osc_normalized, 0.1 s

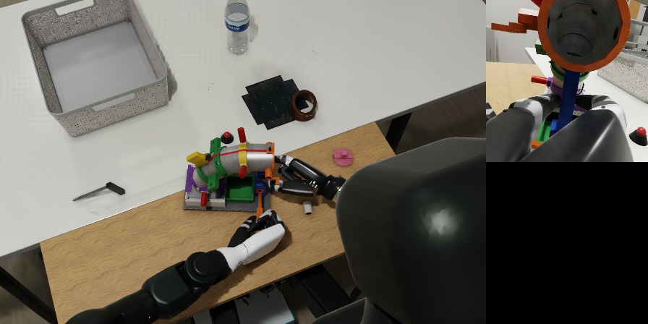R 461 -46 102, 38 92 3, 91 -38 16, 14, tips -22 58 215, -15 89 209, -21 60 145, -42 70 137, -64 81 133. L 390 -17 39, 73 -33 -60, -42 -91 -2, 13, tips 25 101 183, 18 136 181, 26 99 132, 45 106 120, 66 117 112. Camera -4 184 1107, 44 -18 -88, -38 -93 0

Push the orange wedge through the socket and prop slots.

[0.000, 0.000, 0.000, 0.000, 0.000, 0.000, 1.00, 0.000, 0.000, 0.000, 0.000, 0.000, 0.000, 0.000, 0.000, 0.000, 0.000, 0.000, 0.000, 0.000, 0.000, 0.000, 0.010, -0.003, -0.001, 0.000, 0.000, 0.000, 1.00, 0.000, 0.000, 0.000, 0.000, 0.000, 0.000, 0.000, 0.000, 0.000, 0.000, 0.000, 0.000, 0.000, 0.000, 0.000]
